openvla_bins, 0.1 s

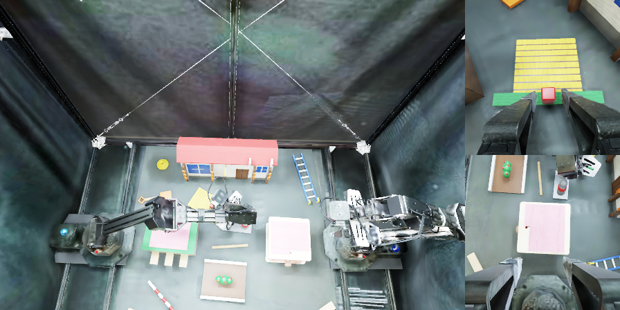R 292 206 901, -47 38 80, 1 -90 43, 42. L -79 206 1243, -68 -9 73, 51 -77 38, 27. Camera 1238, 2 -43 -90

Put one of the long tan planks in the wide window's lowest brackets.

128 128 128 128 128 128 168 132 129 123 128 128 128 111
